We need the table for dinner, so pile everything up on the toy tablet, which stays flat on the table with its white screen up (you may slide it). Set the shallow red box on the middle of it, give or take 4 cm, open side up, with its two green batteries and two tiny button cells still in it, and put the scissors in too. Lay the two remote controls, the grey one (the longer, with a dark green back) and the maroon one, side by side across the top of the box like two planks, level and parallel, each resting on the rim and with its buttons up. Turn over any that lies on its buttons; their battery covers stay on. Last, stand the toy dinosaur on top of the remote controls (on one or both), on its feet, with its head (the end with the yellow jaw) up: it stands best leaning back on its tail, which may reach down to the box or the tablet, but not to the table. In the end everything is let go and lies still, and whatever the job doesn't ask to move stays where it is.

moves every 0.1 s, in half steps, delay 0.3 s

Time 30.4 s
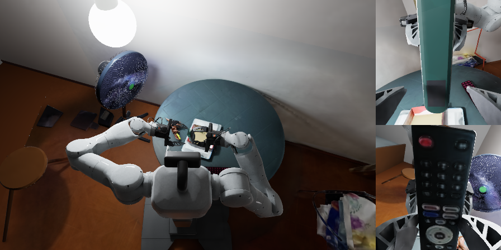C562 R507757373409531528518471594047e593763286 L501769377597519486480530407078e386726336

L459666485539570559500e586494593
L421666513541576570500e598482592
L391644552544574574500e604474582
L382602583541566570500e598470565
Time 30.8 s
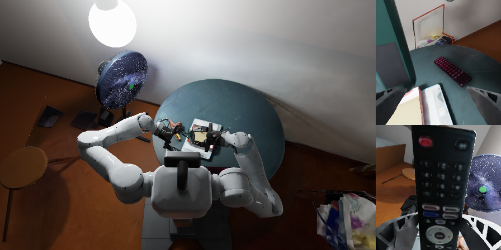C562 R507757373409531528518471594047e593763286 L498796370573553457435535433078e398725349

L394558591535550560500e581472547
L432524568523528538500e549480525
L472506529510510516500e521490509
L493502506
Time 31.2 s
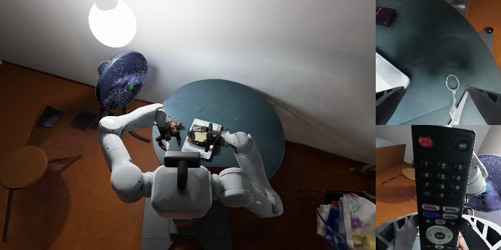C562 R507757373409531528518471594047e593763286 L475818384515589456402506480078e415721362

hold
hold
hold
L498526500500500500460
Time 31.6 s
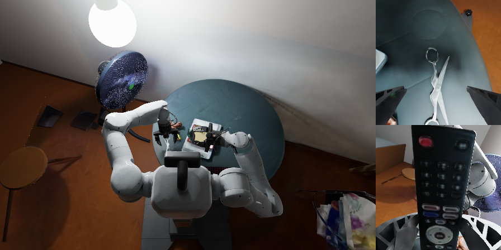C562 R507757373409531528518471594047e593763286 L472819387507591460401500484078e419720365

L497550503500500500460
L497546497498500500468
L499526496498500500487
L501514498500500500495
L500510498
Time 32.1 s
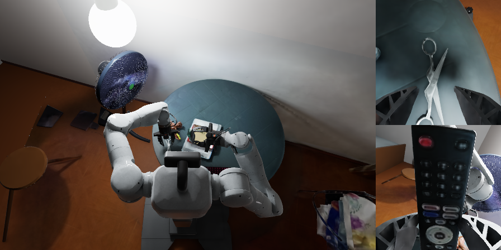C562 R507757373409531528518471594047e593763286 L471826388507591460401500484036e421722365

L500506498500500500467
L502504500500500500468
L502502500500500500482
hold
